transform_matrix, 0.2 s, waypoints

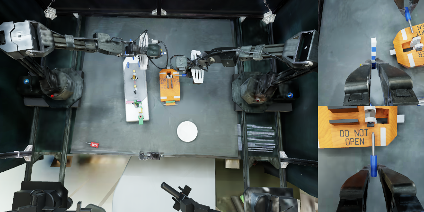R 76 -144 60, -3 37 -93, 100 6 -1, 10. L 153 -10 117, 22 -73 -64, -95 0 -33, 6. Camera -248 -16 963, 18 0 -98, 3 -100 0
right matrix: -0.048 0.998 -0.032 0.076 0.928 0.056 0.369 -0.144 0.370 -0.012 -0.929 0.060; gripper: 0.010
left matrix: -0.241 -0.946 0.219 0.153 -0.681 0.004 -0.732 -0.010 0.691 -0.326 -0.645 0.117; gripper: 0.006

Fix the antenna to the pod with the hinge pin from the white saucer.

right matrix: -0.051 0.998 -0.030 0.076 0.926 0.058 0.374 -0.144 0.375 -0.009 -0.927 0.063; gripper: 0.000
left matrix: -0.083 -0.988 0.127 0.098 -0.487 -0.071 -0.870 -0.038 0.870 -0.134 -0.475 0.119; gripper: 0.000
